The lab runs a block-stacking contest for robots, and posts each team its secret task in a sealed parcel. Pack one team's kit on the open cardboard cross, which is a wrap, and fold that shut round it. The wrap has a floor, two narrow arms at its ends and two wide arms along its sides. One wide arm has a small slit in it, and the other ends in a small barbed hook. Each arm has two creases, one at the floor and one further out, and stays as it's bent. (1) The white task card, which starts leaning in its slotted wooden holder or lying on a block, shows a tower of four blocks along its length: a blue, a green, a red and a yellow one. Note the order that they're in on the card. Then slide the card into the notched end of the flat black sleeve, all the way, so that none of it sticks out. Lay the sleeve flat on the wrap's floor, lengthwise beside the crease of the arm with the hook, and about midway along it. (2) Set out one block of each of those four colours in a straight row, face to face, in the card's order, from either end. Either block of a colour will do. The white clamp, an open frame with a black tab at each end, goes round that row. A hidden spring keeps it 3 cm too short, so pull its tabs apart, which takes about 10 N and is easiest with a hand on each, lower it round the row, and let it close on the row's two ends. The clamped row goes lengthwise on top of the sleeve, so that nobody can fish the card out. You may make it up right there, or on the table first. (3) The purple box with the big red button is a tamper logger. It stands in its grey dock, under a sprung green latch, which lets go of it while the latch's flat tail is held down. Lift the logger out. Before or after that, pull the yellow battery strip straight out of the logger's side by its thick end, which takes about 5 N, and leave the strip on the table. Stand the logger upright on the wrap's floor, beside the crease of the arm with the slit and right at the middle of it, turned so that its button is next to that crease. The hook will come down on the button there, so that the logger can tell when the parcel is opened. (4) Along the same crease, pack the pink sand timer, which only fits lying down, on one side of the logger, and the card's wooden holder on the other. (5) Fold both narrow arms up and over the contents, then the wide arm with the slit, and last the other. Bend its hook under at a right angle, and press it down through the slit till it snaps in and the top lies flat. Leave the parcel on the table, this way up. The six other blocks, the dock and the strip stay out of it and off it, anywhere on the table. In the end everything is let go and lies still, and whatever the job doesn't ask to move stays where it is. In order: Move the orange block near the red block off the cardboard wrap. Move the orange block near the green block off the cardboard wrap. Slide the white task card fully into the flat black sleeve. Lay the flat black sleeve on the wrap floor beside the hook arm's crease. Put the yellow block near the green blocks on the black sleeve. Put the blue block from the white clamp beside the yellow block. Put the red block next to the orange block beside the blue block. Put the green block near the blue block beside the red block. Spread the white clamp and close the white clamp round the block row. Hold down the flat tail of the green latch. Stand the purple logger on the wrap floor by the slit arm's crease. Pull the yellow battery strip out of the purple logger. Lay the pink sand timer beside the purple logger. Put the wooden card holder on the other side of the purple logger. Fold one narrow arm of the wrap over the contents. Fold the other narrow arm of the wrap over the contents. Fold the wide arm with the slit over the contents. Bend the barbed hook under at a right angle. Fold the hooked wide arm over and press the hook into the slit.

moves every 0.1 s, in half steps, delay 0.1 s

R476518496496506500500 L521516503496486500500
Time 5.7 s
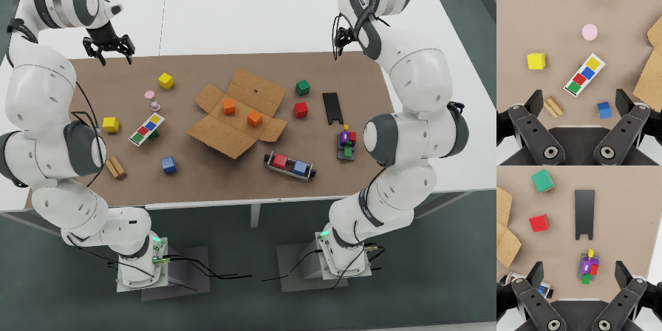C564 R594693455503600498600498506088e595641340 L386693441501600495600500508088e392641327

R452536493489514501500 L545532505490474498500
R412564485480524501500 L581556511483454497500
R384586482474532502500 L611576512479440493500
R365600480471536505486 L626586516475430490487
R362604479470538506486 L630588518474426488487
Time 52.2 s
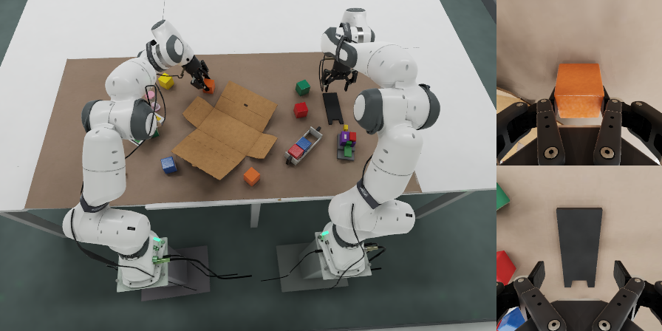C564 R599759468501597475600500505086e600660372 L455770485546588490520500598050e403682377

L499500498500500500517
L499500498500500500514
L494476501
L487452502
L476418501
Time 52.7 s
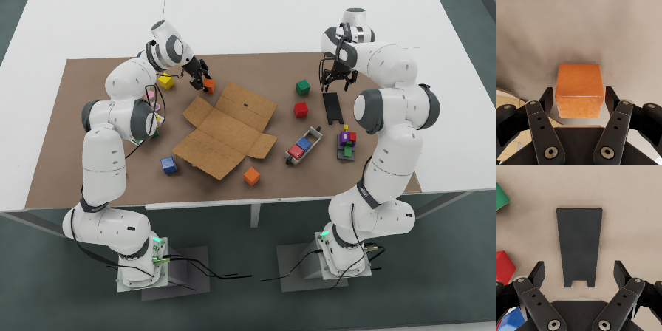C564 R599759468501597475600500505086e600660372 L454770485546588491520500598066e403682376

L464388495498498501500
L445382465498488501516
L428386440496478502516
L412406403496468500516
L403420376496460502505
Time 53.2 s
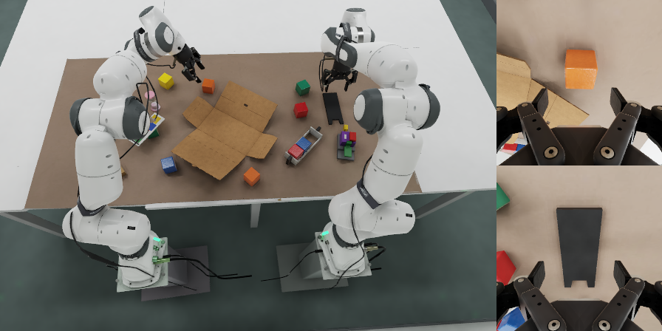C564 R599759468501597475600500505086e600660372 L447752484546589495512499599080e401671369

L397438355496454502500
L397450341496452502500
R502500499 L395468333497450504500
R502500499 L392480332499448503500
R500500500 L392490332499446503500
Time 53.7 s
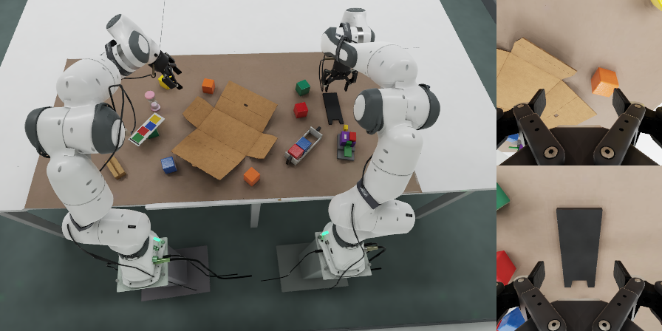C564 R599759468501597475600500505086e600660372 L428742464545589508482500598082e396649344

R500500500 L390494333499444503500
L391496335499444503500
L391494340502444504500
L394500345502446504500
L394506349502448504500
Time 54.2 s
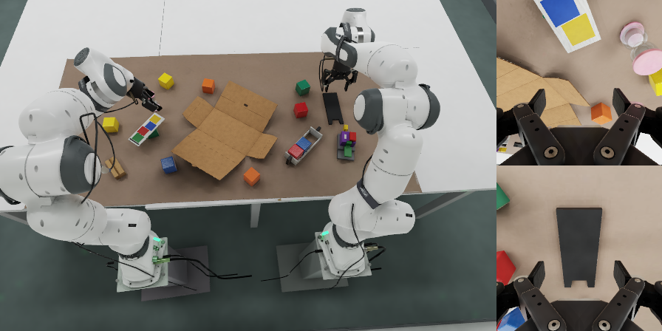C564 R599759468501597475600500505086e600660372 L406742436538590522447502585082e393639313

L393518352501448506500
L392528355501448506500
L404528374502456508500
L414524391500462509500
L443508430501478511500
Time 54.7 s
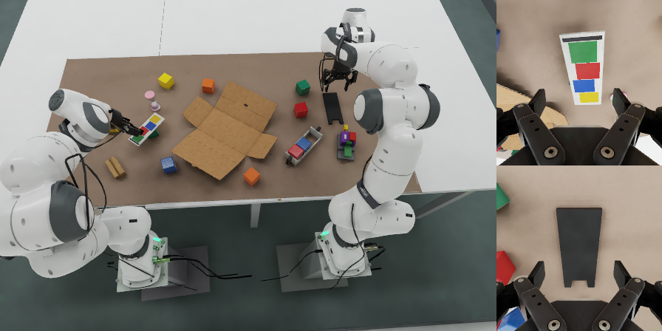C564 R599759468501597475600500505086e600660372 L387749411530590532422504562082e394640287

L467494465501488511500
L482486491503498510500
L487484502500500509500
L489486505500502509500
L489486505500502509500
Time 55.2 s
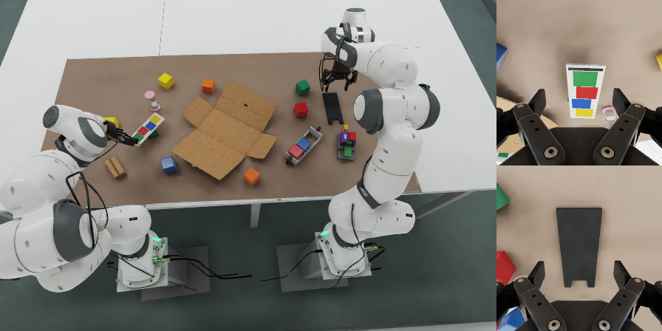C564 R599759468501597475600500505086e600660372 L383751403527590535417503555082e397643278

L490484507500502509500
L492486506501502506500
L496488504
L497492504
hold
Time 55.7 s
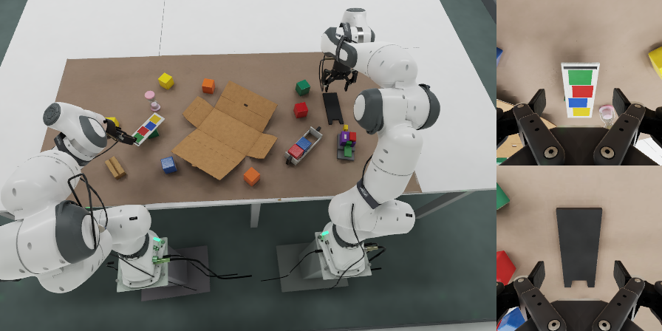C564 R599759468501597475600500505086e600660372 L381749404523591536417499556082e398643278

hold
hold
L503502496
L503502496
hold
hold
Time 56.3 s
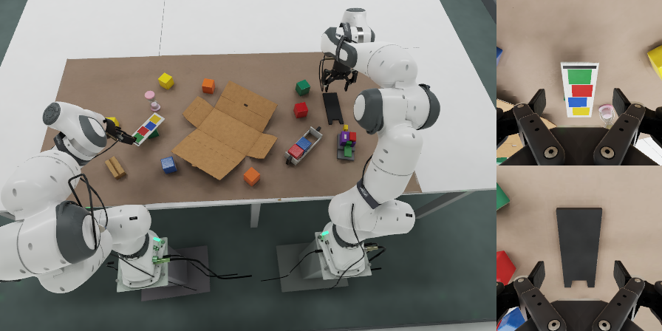C564 R599759468501597475600500505086e600660372 L381749404523591535417499556082e398643278

hold
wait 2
R499530494 L504530507
R501560488 L504558513
R500582487 L509580518
R501594484 L512598525
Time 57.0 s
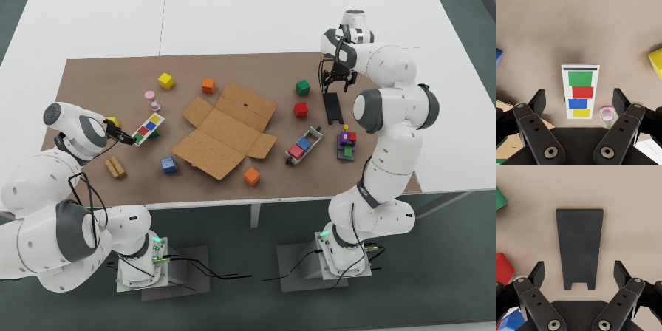C564 R599763468501597474600501505086e600661373 L381751404523591535417500556082e398643279

R503584483 L514596524
R505570484 L512588521
R508554485 L505564515
R509546487 L502540513
R512530488 L501522511
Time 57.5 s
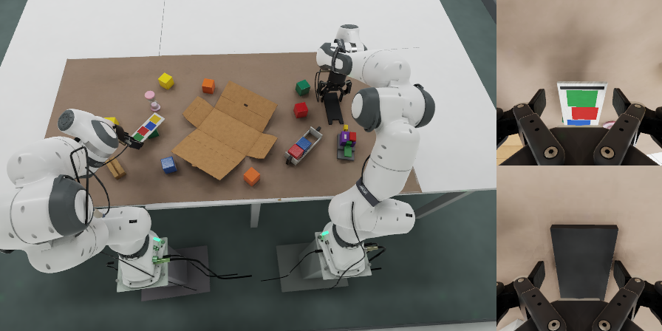C564 R598777467500596473600502505086e601664376 L383764406523591533417501556082e393639291

R513518489 L499512512
R513514489 L502508513
R513514489 L501510511
R513514489 L500510509
R513514489 L500512504
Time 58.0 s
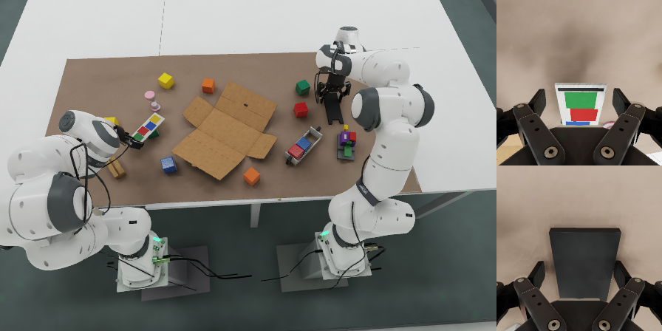C564 R598778467500596473600502505086e601665376 L383764407524591535417500556082e392639293

R513514489 L499510503
R513514489 L498506501
R513514489
R513514489
R513514489 L501494502
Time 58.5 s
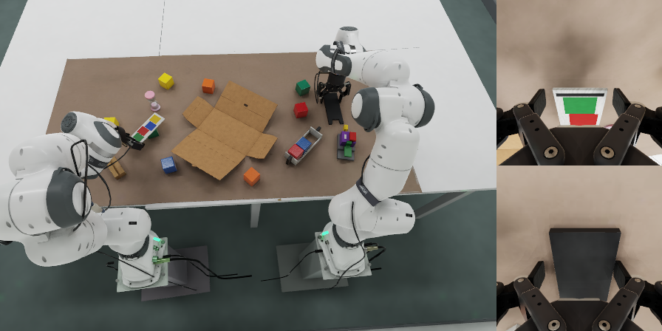C564 R598778467500596474600502505086e601665376 L383766407523591535417500556082e392639295

R513514489 L501496502
R513514489
R513514489
R513514489
R513514489
R513500489 L501502497
R513486489 L501504497
R513486489 L501504497
R512488488 L501504497
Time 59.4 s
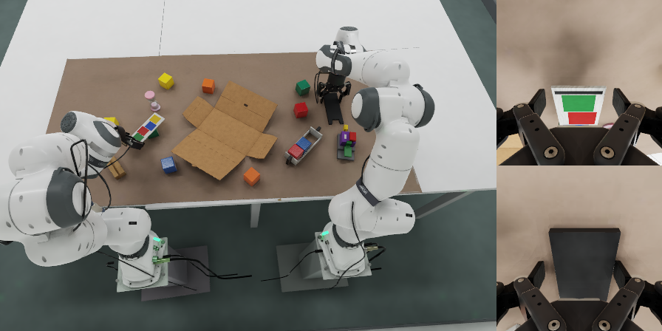C564 R598778467500596474600502505086e601665376 L383766408523591535417500556082e392639295

R510488488503498496492 L501504497500502500460
R510488488503498496492 L501504497500502500460
R508488489503498496492 L501504497500500500460
R505492487 L501504497500500500460
R505494488 L501504497500500500460
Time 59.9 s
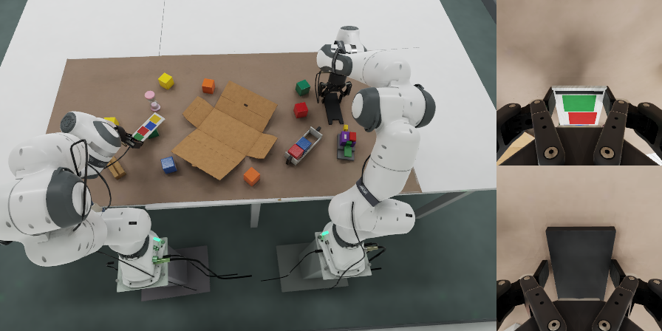C564 R599778467500597474600501505078e601664376 L383766408524590535417499556060e392639295

R504492491 L501504497500500500460
R502492495 L501504497498500501460
R501494497 L501504497
hold
hold
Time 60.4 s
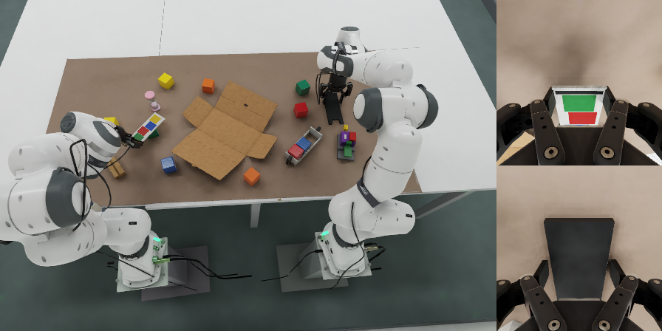C564 R600776465501597475600500506078e601662374 L383766408524590536417500556060e391639295

R499504503
R499504503500500500460
R500502504500500500460
R500502504500500500460
R499502503498500501460
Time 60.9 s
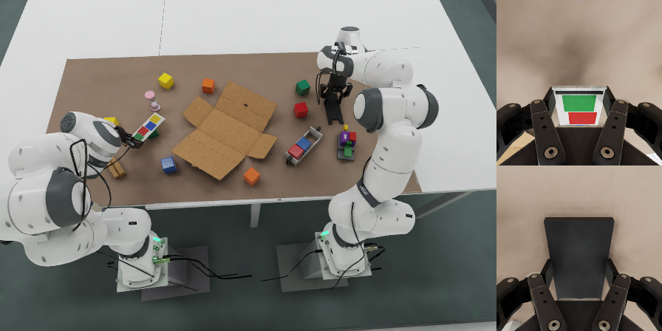C564 R600776465501597475600500505067e601662374 L383766408524590536417500556060e391639295

R499502503498500501460
R499502503498500501460
R499502503
R499502503 L498502496
R499502503 L498502496
R499502503 L498502496
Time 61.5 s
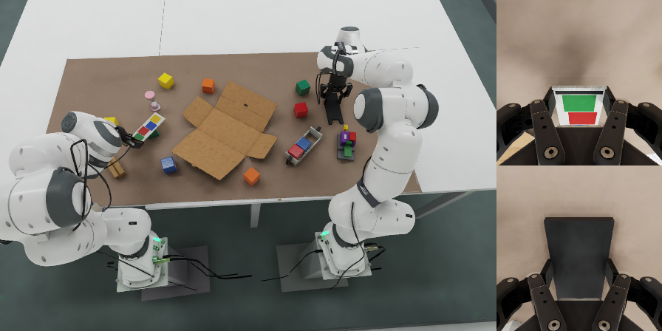C564 R600776465501597475600500505067e601662374 L384766408524591535417500556060e392639295

R499472503 L498472496
R500442504 L496440497
R487416502499500507490 L512414492496498493490
R475400499501502511490 L524388490496496487490
R428400491501508533490 L568380480485492470490
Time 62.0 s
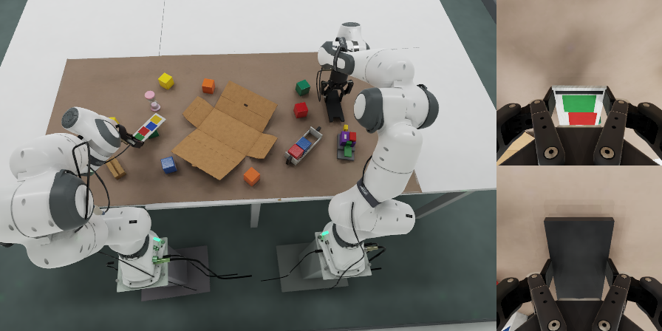C564 R599771466501596474600500505067e602662373 L385764407523592531417502556060e393639293

R386406481500516554490 L607384467476488456490
R354414476502518571490 L637392457466484445490
R344420475502518577490 L650400457463482440490
R341426472506520580490 L664404461463482434490
R340428466508520579490 L674404463464482428490
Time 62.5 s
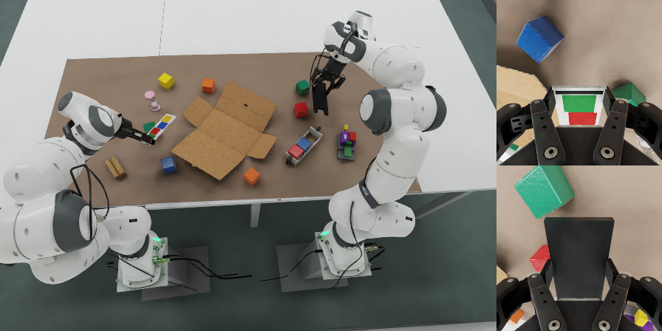C564 R577756466466591475594534495067e604658369 L405751398545589512417536543060e396641284

R341430463512522579490 L679402465465480426490
R344430464515524575490 L677400466467480425490
R345432463519524573490 L673400466466480423490
R349434461519526571490 L669402463468480422490
R352436462521526570490 L666406462470480421490
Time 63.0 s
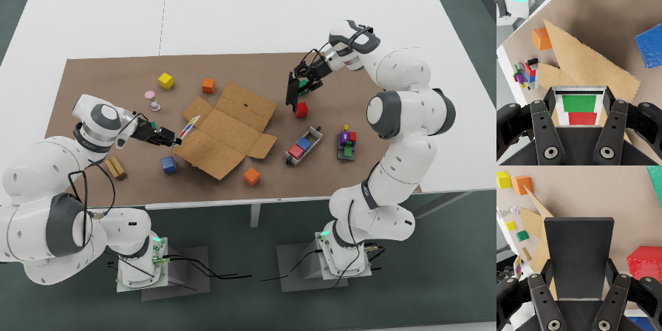C564 R545743463422562486563577487067e605654364 L437740389576564498437575518060e393641284

R355438465523528569490 L664408461472480420490
R359440467525530568490 L661408460472480420490
R362442470527530567490 L656408463474480421490
R384454473525528555490 L633418490480482434490
R404464478523526547490 L612426518489486445490
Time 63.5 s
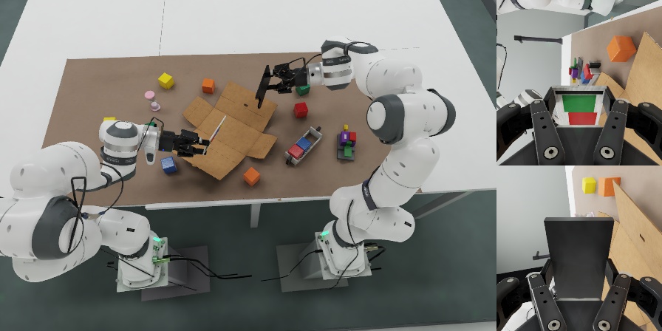C564 R514730458402518504517598493067e603651360 L468730379597525498475596491060e390640286

R448480490514520529490 L577440551499490462490
R479494499509514513490 L553448576507492474490
R503502505504512504490 L536454585511494481490
R509504509504510503490 L530452583513494485490
R508504507504510503490 L523454564513494487490
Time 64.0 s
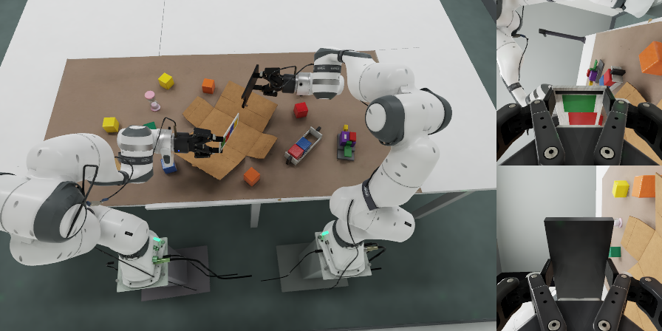C564 R504726455401502510502600498067e602651360 L479727382599511500489598481060e391639296

R507504505504510503490 L518452549513494487490
R506506504503508501490 L513450536515494486490
R506508499 L511448530515494486490
R504504500 L510448529515494486490
L510448529515494486490
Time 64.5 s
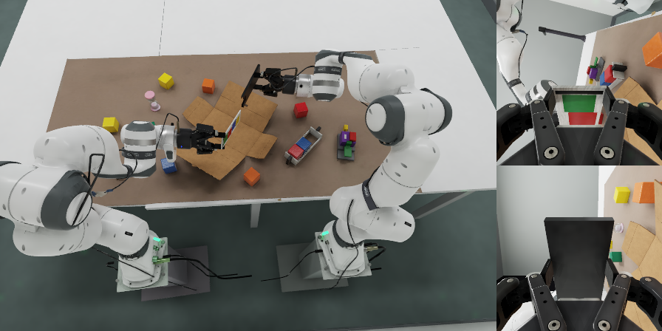C564 R505727456401500514500600500067e602651360 L481727386599511500489598481060e392638301

L507456523513496489490
L504468516508496494490
R501496497 L499482507504498496490
R501496497 L496492502
L495496498
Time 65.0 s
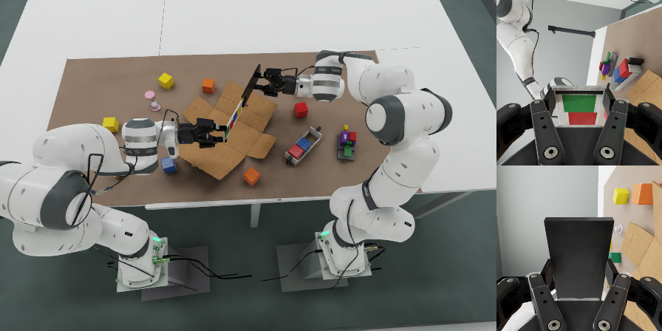C564 R505727456401500514500600500067e602651360 L482721389600506503495599487060e392638301

L496500497
L498502496
L499502494
L499502494
L497502495
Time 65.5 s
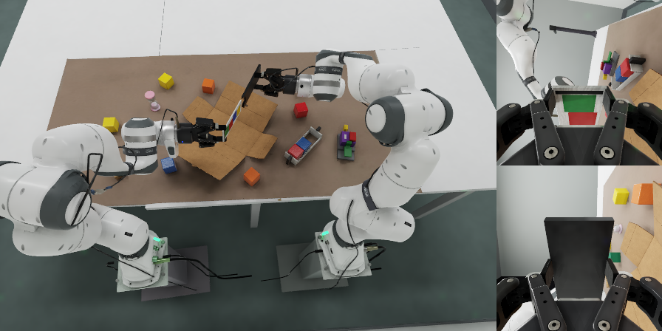C564 R505726456401501514501600501067e601650359 L482721390600505503496599487060e392638301

L498502496
L498502496
L498502496
L498500496
hold
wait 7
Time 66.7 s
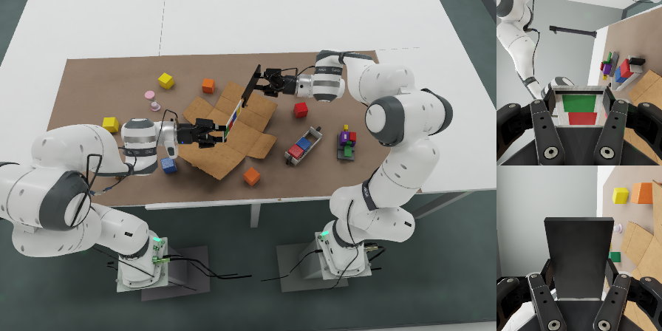C564 R505726456401501514501600500067e601650359 L482721389600505503496599487060e392638301

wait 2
L500502504
L501504506
L502504508
L502504513502502499490
L503506514
L504506516
L505508520
L506508521
L505508524
L506510526504504498490
L507510528
L508512530504504498490
L509514527
L508514525
